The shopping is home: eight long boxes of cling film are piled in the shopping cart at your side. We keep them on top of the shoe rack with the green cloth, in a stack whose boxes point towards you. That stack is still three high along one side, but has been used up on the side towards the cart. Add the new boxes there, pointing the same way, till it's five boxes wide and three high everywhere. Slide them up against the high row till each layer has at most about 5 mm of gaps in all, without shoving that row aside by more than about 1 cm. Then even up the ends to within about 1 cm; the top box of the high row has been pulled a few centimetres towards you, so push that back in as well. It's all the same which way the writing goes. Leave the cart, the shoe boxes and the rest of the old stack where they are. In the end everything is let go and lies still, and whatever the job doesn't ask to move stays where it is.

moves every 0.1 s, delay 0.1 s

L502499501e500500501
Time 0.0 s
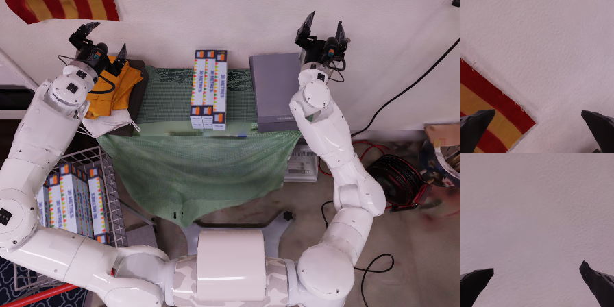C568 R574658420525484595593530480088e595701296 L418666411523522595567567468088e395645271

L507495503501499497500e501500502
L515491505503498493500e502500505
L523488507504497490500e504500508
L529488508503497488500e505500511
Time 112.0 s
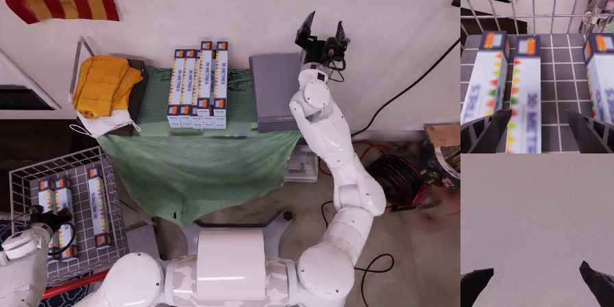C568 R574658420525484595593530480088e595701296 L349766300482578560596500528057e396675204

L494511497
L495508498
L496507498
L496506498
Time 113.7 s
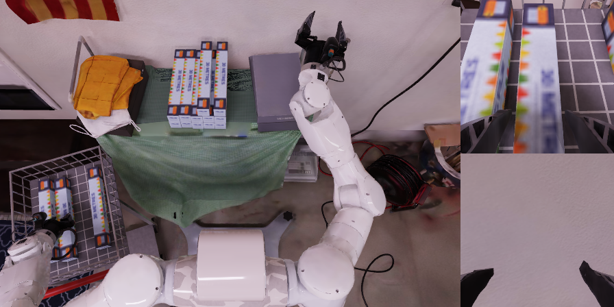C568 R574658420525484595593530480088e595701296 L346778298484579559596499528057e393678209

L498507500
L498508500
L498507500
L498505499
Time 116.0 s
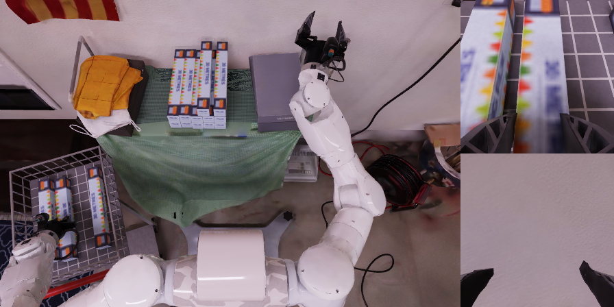C568 R574658420525484595593530480088e595701296 L345782298483579559596500528037e392679211

L501494500
L499470499
L498449497
L499438498
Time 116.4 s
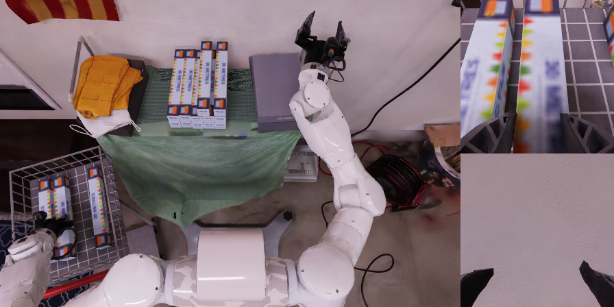C568 R574658420525484595593530480088e595701296 L346774299483579559596500529037e393677208

L500439497
L506440500501501500490
L511441502502503501490
L527449507505506501490
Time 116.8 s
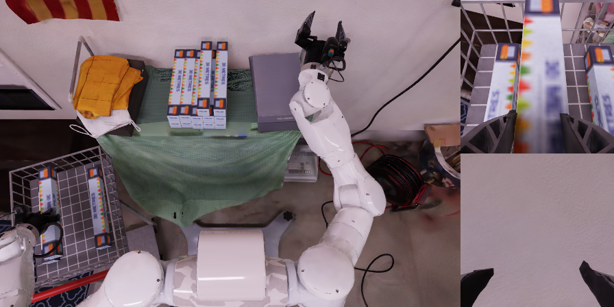C568 R574658420525484595593530480088e595701296 L347750299483578560596500527037e399670200

L538456511507508501490
L547463513507510500490
L547464514507510501490
L548466514507511501490
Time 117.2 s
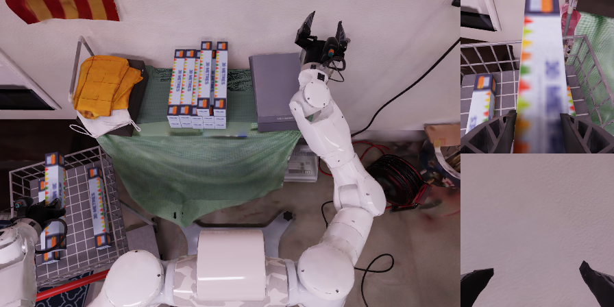C568 R574658420525484595593530480088e595701296 L362733305490572568599499516037e405666194

L549465515507511501490
L548464515508510501490
L549464516508510501490
L529479509505506501490
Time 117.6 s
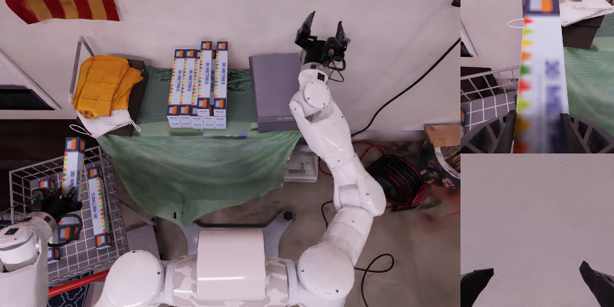C568 R574658420525484595593530480088e595701296 L384718312500564577600500500037e410666189

L510492503502503500490
L499498499
hold
hold
